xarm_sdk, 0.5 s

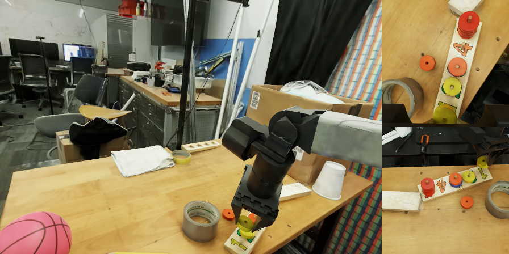R 370 96 79, 32 -26 -91, -82 -56 -13, 30. Camera 139 409 409, 80 -51 -32, -51 -85 10
arm.set_servo_cartesian([370.2, 95.7, 79.1, -171.8, -23.3, -59.1])
arm.set_gripper_position(350)

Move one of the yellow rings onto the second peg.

arm.set_servo_cartesian([381.5, 66.3, 73.6, -175.2, -23.0, -56.2])
arm.set_gripper_position(231)
